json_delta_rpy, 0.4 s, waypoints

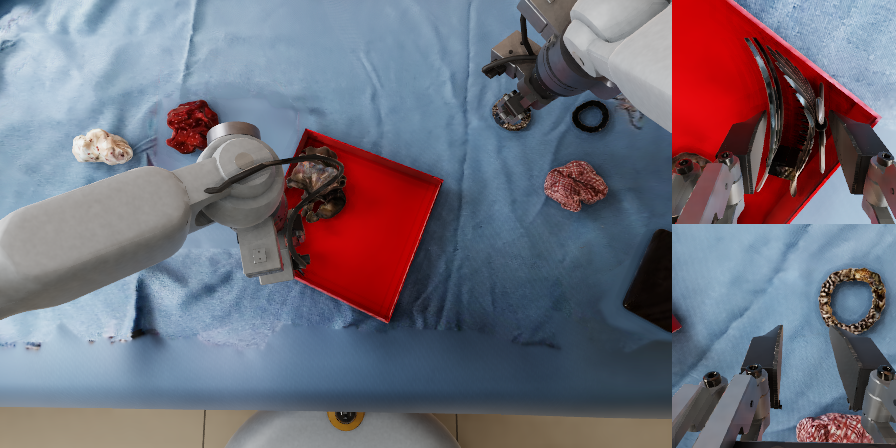R 613 -246 88, 9 8 -99, 60 -80 -1, 31. L 413 101 31, -10 -2 -99, -20 98 0, 44. Camera 293 -7 856, 19 2 -98, 1 -100 -2

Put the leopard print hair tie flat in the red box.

{"right": {"position": {"x": 7.4, "y": -14.7, "z": -1.9}, "rotation": {"roll": -0.5, "pitch": 0.0, "yaw": 0.0}, "grip": 0.28}, "left": {"position": {"x": 1.9, "y": -0.8, "z": 17.5}, "grip": 0.46}}
